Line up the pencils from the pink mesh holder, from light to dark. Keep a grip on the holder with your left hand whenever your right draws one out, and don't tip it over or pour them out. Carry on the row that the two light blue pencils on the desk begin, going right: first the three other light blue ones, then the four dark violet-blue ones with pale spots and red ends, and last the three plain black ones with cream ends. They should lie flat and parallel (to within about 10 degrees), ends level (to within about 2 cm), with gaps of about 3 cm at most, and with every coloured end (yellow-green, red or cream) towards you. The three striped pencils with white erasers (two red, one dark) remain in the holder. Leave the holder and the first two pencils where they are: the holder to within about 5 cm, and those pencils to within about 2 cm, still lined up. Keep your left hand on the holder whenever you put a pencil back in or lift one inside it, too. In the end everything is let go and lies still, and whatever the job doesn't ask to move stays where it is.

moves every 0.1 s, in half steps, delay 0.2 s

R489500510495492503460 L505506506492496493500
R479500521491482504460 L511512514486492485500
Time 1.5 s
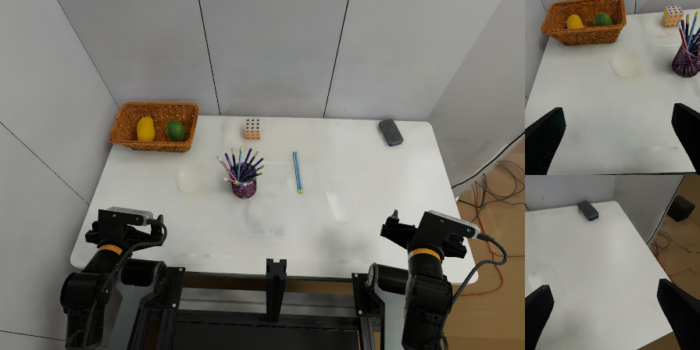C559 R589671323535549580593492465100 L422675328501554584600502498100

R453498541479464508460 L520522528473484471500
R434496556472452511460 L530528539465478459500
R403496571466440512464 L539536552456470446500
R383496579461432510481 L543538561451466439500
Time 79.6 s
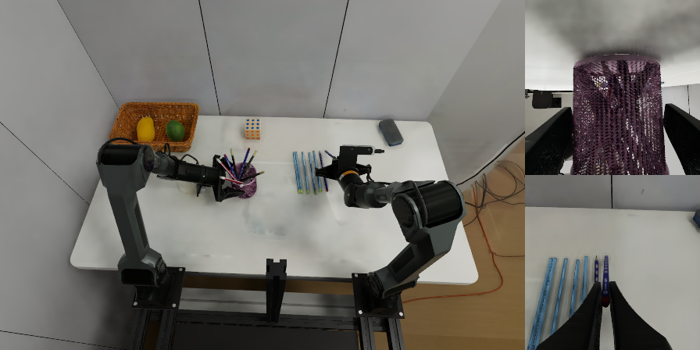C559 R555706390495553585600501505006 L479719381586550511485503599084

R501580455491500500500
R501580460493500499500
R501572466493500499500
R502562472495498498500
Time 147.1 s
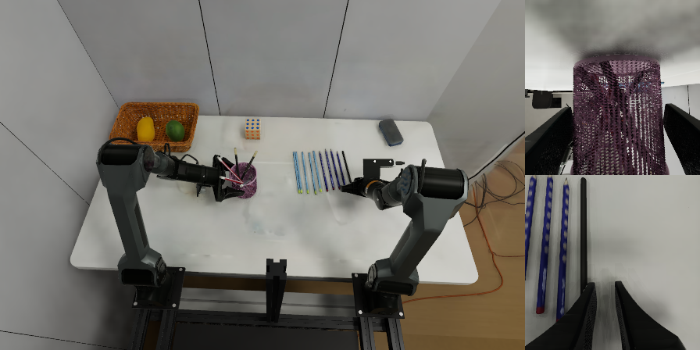C559 R577728384496576564600498509017 L479719381586550511485503599084

R465434528531434449500
R447434528533426444500
R425436525534422441500
R408440522534420441500
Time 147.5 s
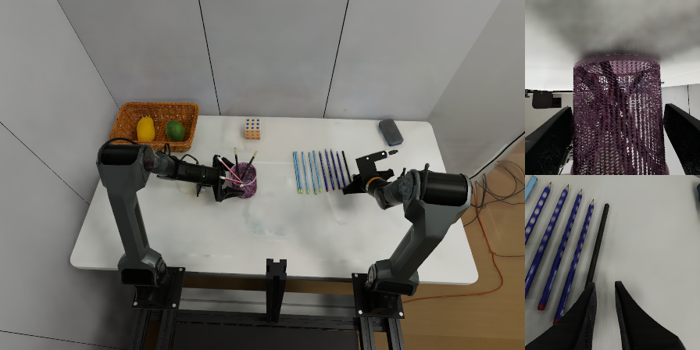C559 R575721387492570571592477533017 L479719381586550511485503599084

R400442517535418443500
R394442516536418445500
R391444513538420446500
R387446510540420445500
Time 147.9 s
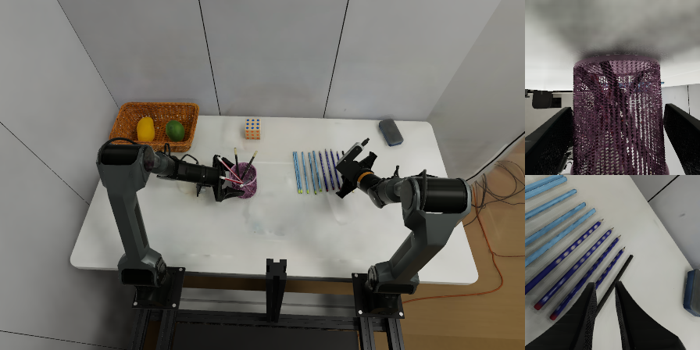C559 R560712391477561575552442563017 L479719381586550511485503599084

R385450505543422446500
R384452503545422445500
R382454499545424447500
R383456497548424448500
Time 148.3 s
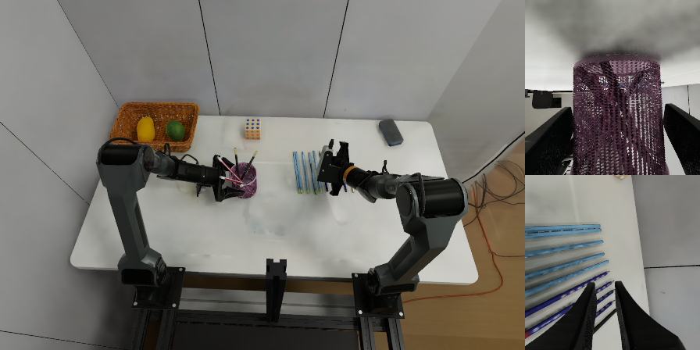C559 R544706392462556574508423563017 L479719381586550511485503599084

R383462492548426448500
R383468488549428445500
R386474484550430447500
R388480483552432446500
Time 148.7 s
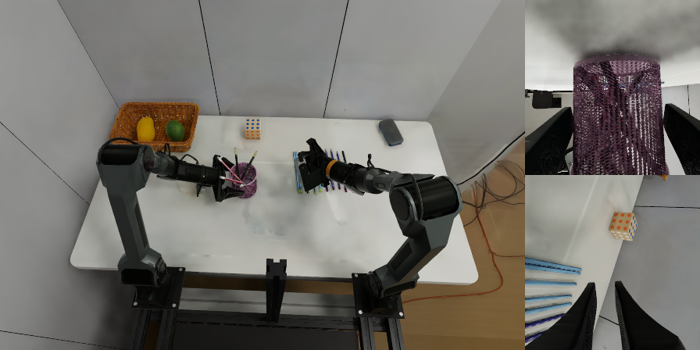C559 R524699391446550567463414534017 L479719381586550511485503599084

R396484483551436449500
R403486483551442453500
R424490486540454463500
R442492490533466471500
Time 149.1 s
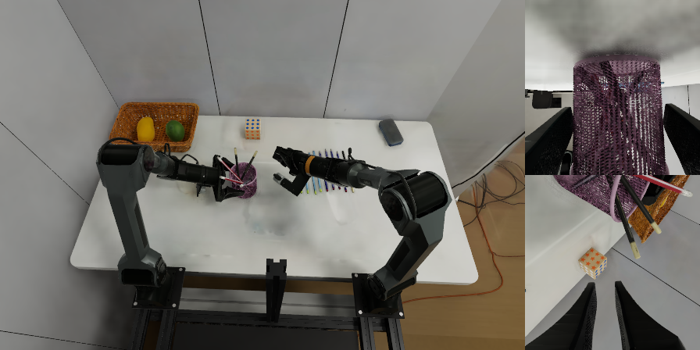C559 R505695388434549557435425489017 L479719381586550511485503599084

R467496496518482482500
R487498500510492489500
R496500502504498494500
hold
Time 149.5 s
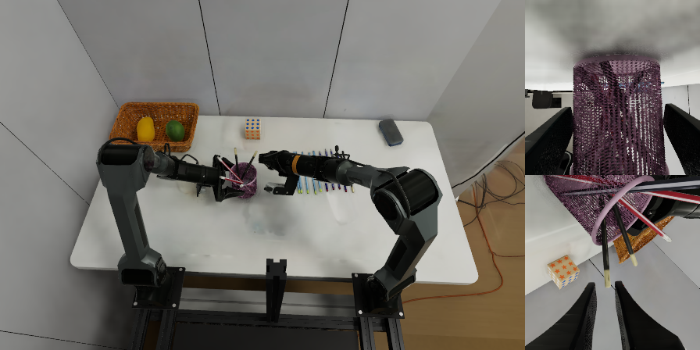C559 R496694386430549552430438465017 L479719381586550511485503599084

R499498503
R498498505
R498498505
R498498505
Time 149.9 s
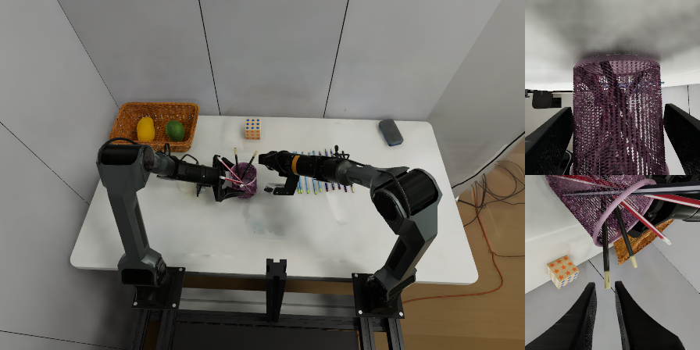C559 R496694386430550551430439464017 L479719381586550511485503599084

R499498503
R499498503
hold
hold
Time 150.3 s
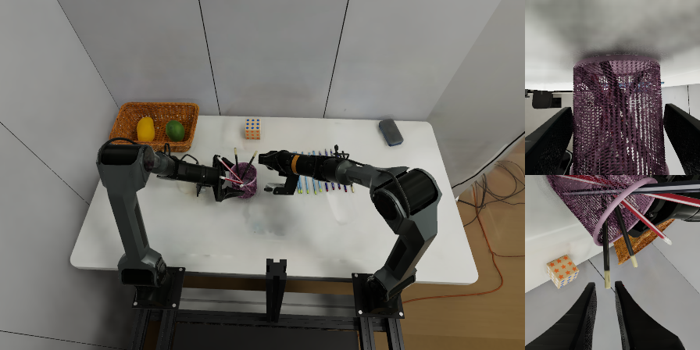C559 R496694386430550552429439464017 L479719381586550511485503599084

R498496501
hold
hold
hold
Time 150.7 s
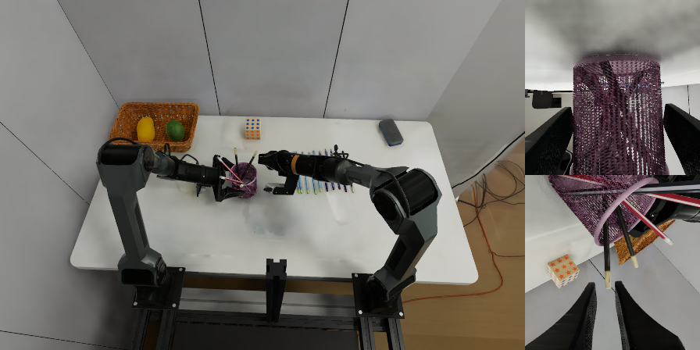C559 R496694386431550552429440464017 L479719381586550511485503599084

hold
R487504511504498503500
R476510518505494506500
R467518525505494506500
R462520523504496505500
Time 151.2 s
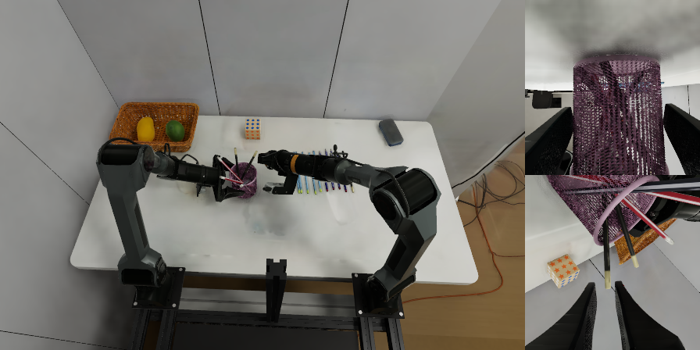C559 R495695387431550552429440463017 L479719381586550511485503599084

R466516521
R468512517
R480506510
R491502504
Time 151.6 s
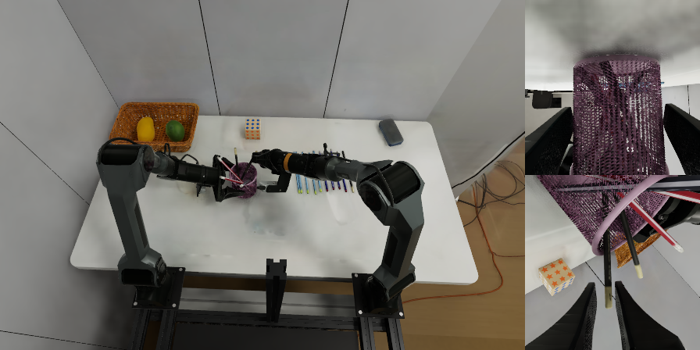C559 R490698391429548552430440461017 L479719381586550511485503599084

R496500502
hold
hold
hold
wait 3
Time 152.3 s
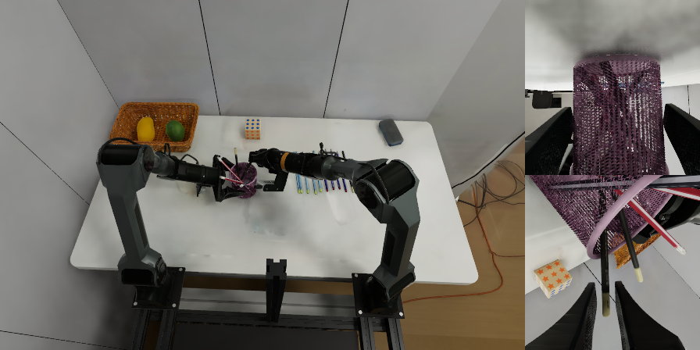C559 R488699392429548552431440461017 L479719381586550511485503599084

hold
hold
hold
hold
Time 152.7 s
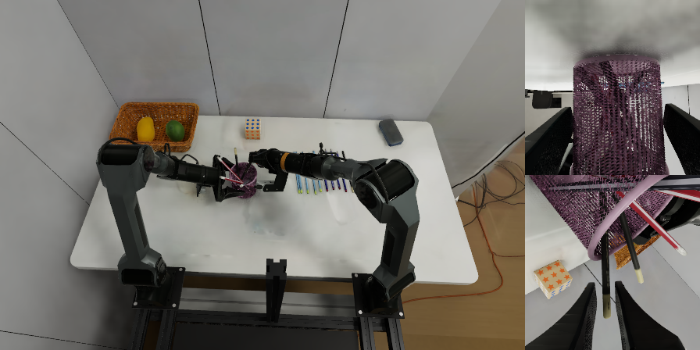C559 R488699392429548552431440461017 L479719381586550511485503599084

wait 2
R500500500500500500495
R500500500500500500495
R500500500500500500493
R500500500500500500494
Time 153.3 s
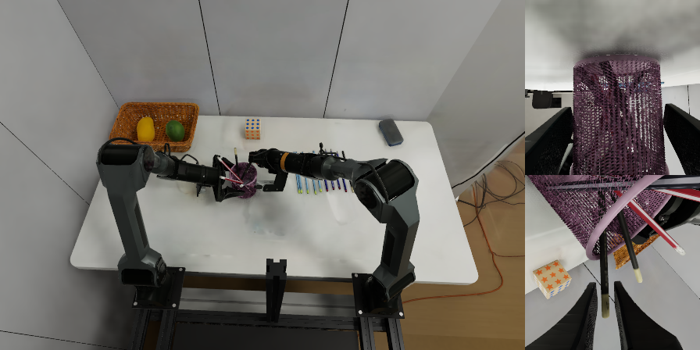C559 R488699392429548552431439460015 L479719381586550511485503599084

R500500500500500500495
R500502500500500500495
R500502500500500500495
R500502500500500500495
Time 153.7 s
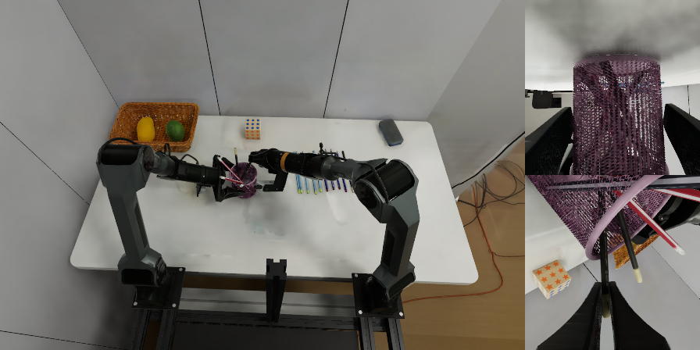C559 R488699392429547552431439460006 L479719381586550511485503599084

R502502499500500500495
R507490505500498500506
R512478512501496502500
R525458519502494504500
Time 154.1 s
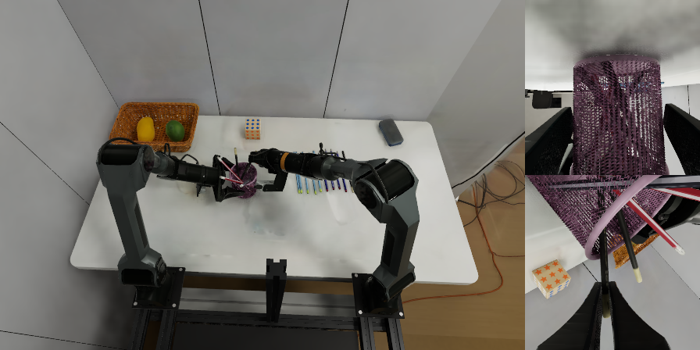C559 R488699392429547552431439460006 L479719381586550511485503599084

R535440527504494503500
R546424527505500502500
R552418524505504502500
R565418511498514510500
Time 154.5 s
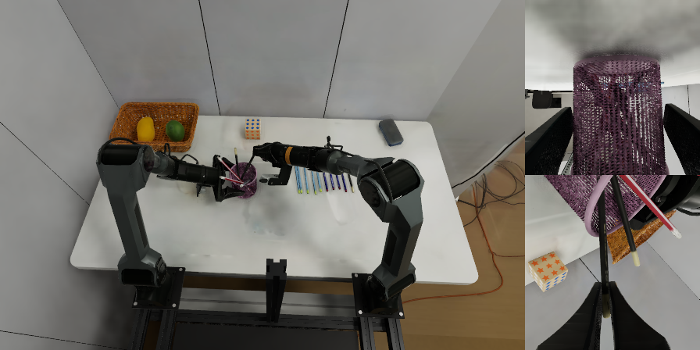C559 R491693395426546550433438458006 L479719381586550511485503599084

R574420502492522515500
R588438498478538528500
R596460496466550536500
R600488496459560544500
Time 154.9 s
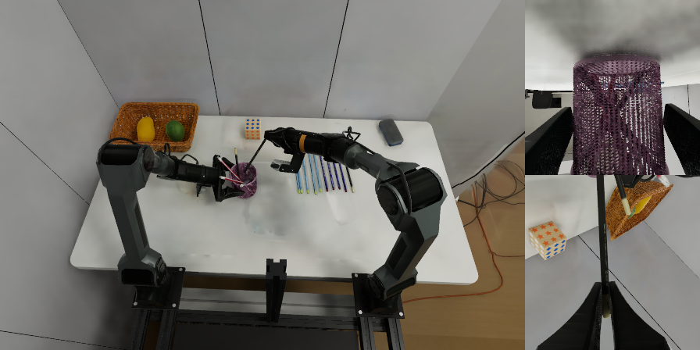C559 R501679398428541556434434463006 L479719381586550511485503599084

R605506500455568549500
R608524503453570549500
R611534504451572550500
R609544501451572550500
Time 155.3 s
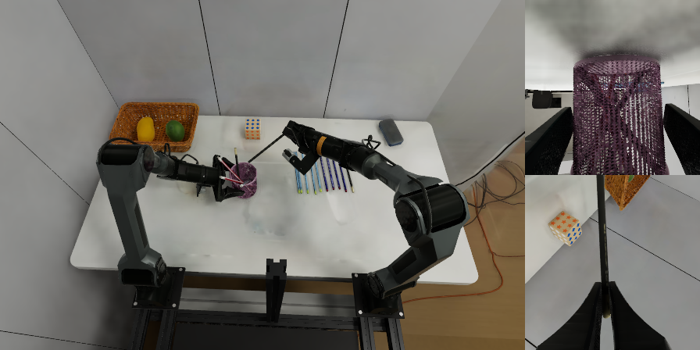C559 R515676397437537568447415498006 L479719381586550511485503599084

R607550497451572550500
R607556492453572549500
R607560488453572549500
R606564484456574550500
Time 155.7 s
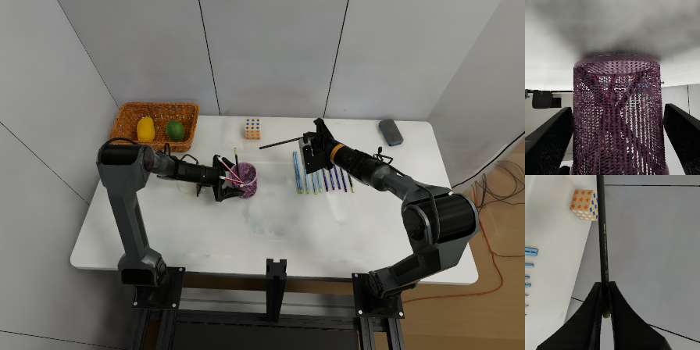C559 R534683397458543580483410539006 L479719381586550511485503599084

R604568481456574550500
R600570478457574550500
R599570474459574549500
R595574472460576550500
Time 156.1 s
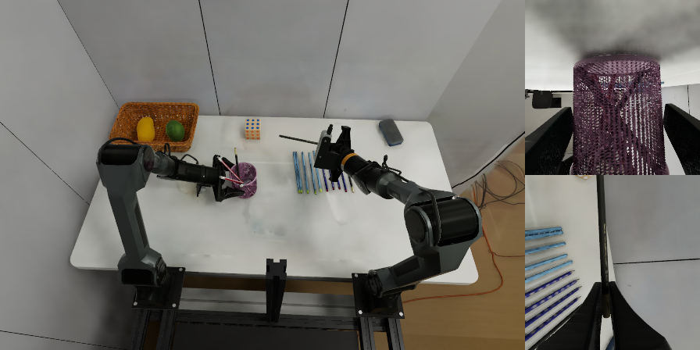C559 R548692395475551582522420556006 L479719381586550511485503599084

R593580468460576550500
R587586464457576550500
R583588460457574550500
R573590458457574550500
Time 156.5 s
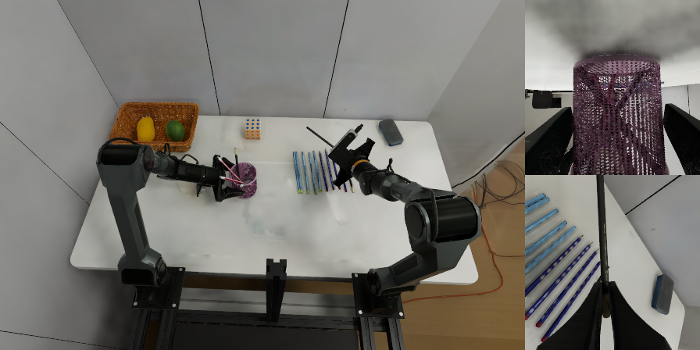C559 R563702392494562578564443551006 L479719381586550511485503599084

R567590459458572551500
R548584466461564548500
R533576473462556545500
R515564481468538535500
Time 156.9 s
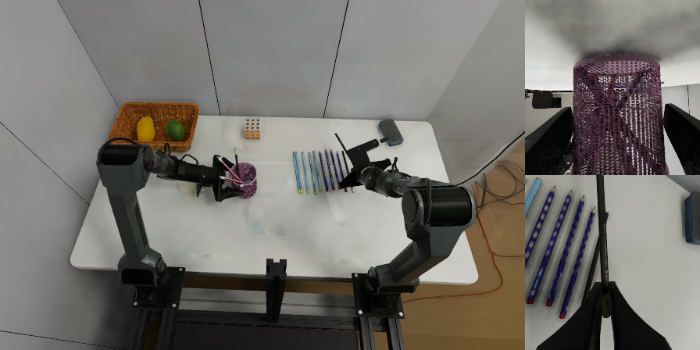C559 R574715386504578562592473527006 L479719381586550511485503599084

R506554484472526529500
R498542487477514522500
R495532489482506518500
R496520491488502512500
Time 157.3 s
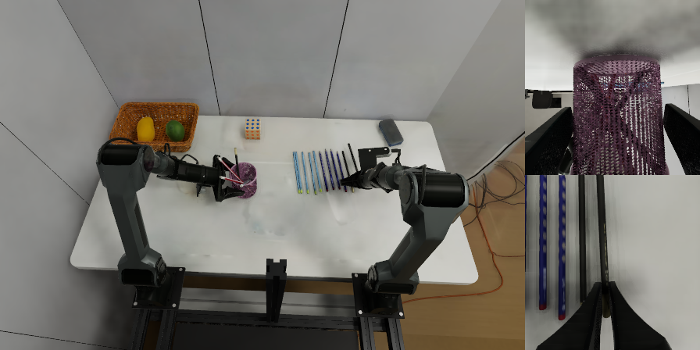C559 R577725384502588548599494508006 L479719381586550511485503599084

R496512491493500508500
R497506493495498504500
R497504493
R497504493
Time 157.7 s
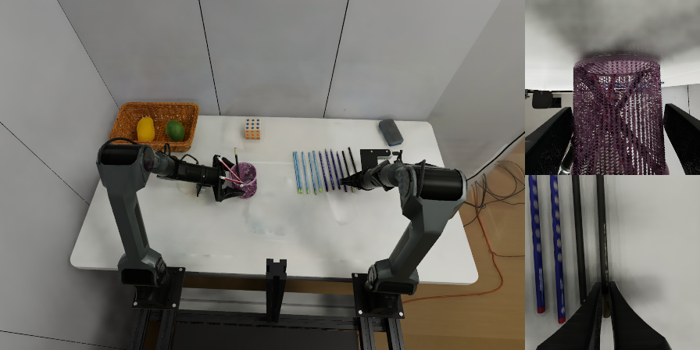C559 R577728384498590544600500505006 L479719381586550511485503599084

R497504493
R497504493
R497504493
R497504493
